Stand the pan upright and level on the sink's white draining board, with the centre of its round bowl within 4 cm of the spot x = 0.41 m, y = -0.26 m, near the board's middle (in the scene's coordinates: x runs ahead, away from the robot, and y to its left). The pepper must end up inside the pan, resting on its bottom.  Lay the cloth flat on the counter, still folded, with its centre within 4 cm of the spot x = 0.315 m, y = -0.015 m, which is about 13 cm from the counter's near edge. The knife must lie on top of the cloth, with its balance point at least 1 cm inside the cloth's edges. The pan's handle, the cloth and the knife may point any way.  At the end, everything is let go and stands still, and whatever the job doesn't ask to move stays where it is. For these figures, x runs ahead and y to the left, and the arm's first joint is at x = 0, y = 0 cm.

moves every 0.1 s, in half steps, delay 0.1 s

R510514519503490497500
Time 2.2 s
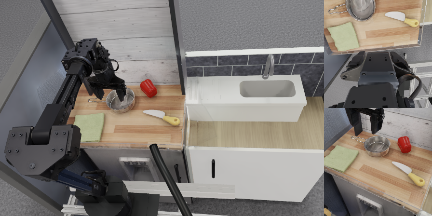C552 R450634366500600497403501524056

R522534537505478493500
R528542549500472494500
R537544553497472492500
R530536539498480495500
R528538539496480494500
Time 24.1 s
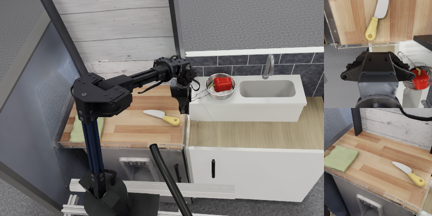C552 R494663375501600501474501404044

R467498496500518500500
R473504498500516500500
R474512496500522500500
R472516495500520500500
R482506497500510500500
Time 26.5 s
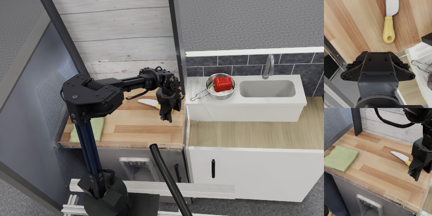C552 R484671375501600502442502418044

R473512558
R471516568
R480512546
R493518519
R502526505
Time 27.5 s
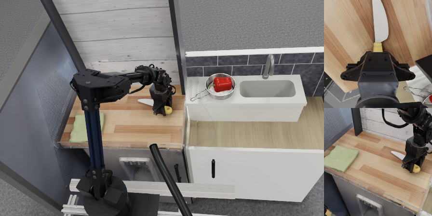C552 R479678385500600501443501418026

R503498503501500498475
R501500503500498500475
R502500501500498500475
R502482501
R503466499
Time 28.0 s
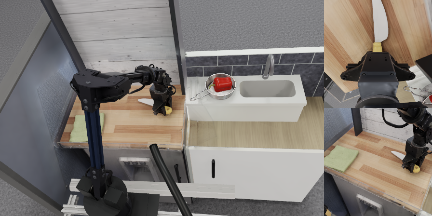C552 R479678385500600501443501418026

R502446501
R504430506
R503448508
R502476505
R503492503
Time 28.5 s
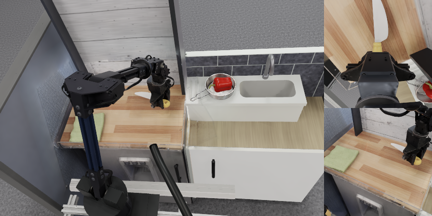C552 R479669385499600501443500418026

R503494503
R503492503
R502496501
R502496501
hold
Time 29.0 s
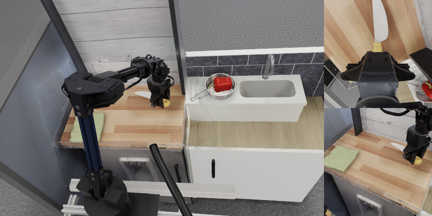C552 R479668385500600501443501418026

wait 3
R472498494500504500490
R446496485500508500490
R427494484501506498490
R420502480498506499490
R426502482500506500490
R426504480500506500490
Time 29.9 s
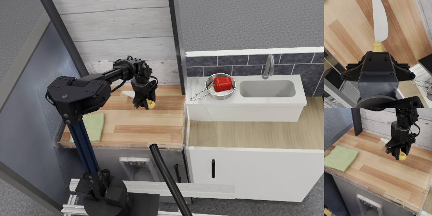C552 R462666382501600502434502425026

R424504479500506500490
R423504478500506500490
R450504485
R450504485500500500490
R437504480500506500490
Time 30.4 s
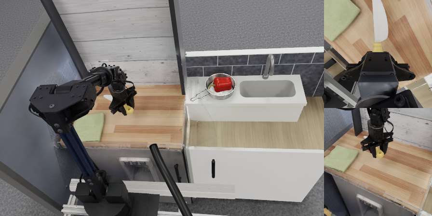C552 R449666379501600502429502429026

R421504476497506501490
R450504485
R453506484500500500490
R440508479500508500490
R426508475498504499490
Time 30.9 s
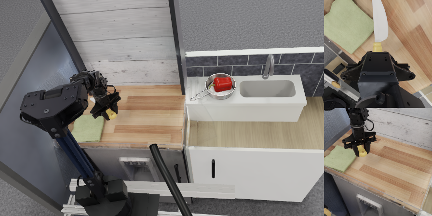C552 R434666376500600502424501435026

R451508483
R461518485500500500490
R463526486500506500490
R462528483498502499490
R470526482496502499490
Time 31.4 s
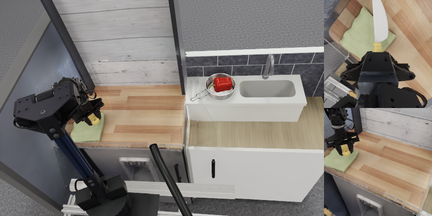C552 R423668374499600504421502438026

R478522485
R482518486496500499490
R485516488
R492518493
R498522493
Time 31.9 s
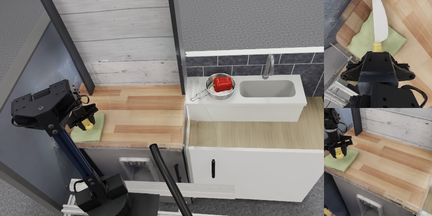C552 R418670372500600503420501440026

R501524492
R501524492
R501518492498500499517
R501512492498500499517
R499510491498500499514
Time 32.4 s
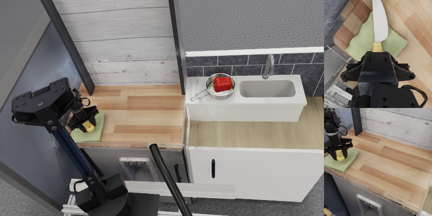C552 R418673373500600503420502440040

R501510492
R501508492
R501508492
R500506494
R501504498
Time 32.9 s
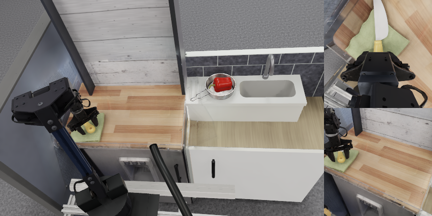C552 R418674372500600502420501440041

hold
hold
hold
hold
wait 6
R500514500
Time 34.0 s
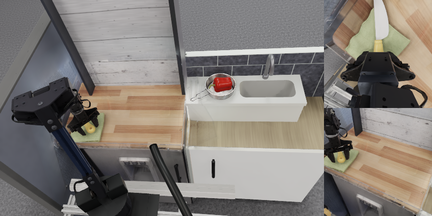C552 R419674372500600502420501440041

R500530500
R505522498
R511512500
R535512505
R556512511
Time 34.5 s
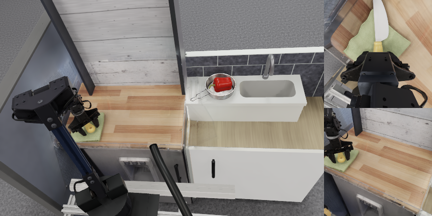C552 R418676373499600504422502438041

R576510514
R589510515494506498500
R585512514494508498500
R583512513494506498500
R585512514494506500500
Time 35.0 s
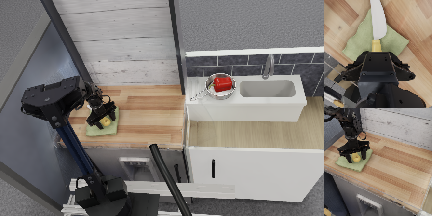C552 R435676378499600506422503437041

R582512515494506500500
R582514515494506498500
R583514513494506498500
R577512511496504500500
R554512504496504500500
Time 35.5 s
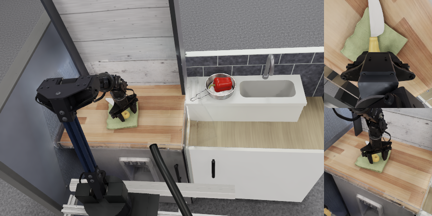C552 R452676383500600505422504437041

R546512503496506500500
R543512504494504500500
R544514502494504500500
R540512501
R535512499
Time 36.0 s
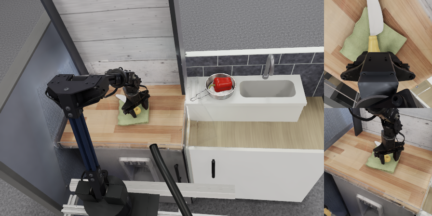C552 R460676385500600505421503439041

R530512499
R529514496
R529512498
R529512498
R526512495
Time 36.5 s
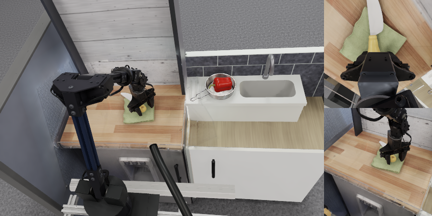C552 R464676386501600505421503439041

R519512495
R514512492
R514512492
R513510494
R514512492
R514510492
R514512492
R514512492
R514482492
R513452494
R512412496
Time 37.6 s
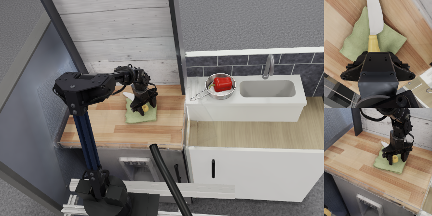C552 R465675384500600499421499439041

R509380504
R511414511508502497500
R510464508508502497500
R507490503
R506496500
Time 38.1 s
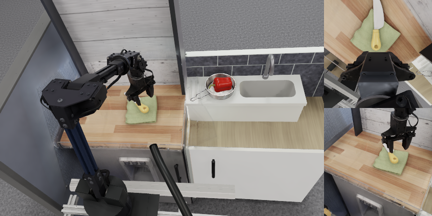C552 R465660384500600501422500438041

R506496500
R508494501
R506496502
R504496501
R502496501
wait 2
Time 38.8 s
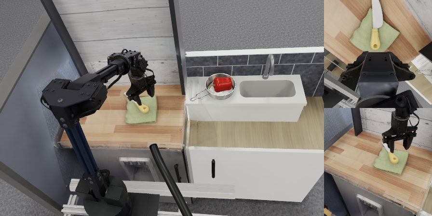C552 R466660384500600501421501439041

hold
hold
hold
hold
hold
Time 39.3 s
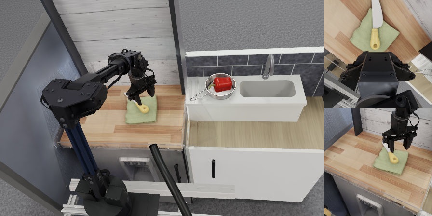C552 R466660384500600501421501439041

hold
hold
hold
hold
hold
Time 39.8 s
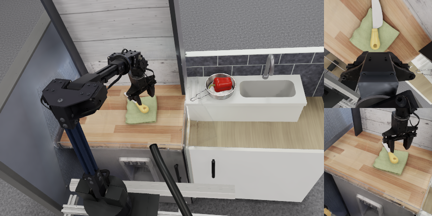C552 R466660384500600501421501439041

done
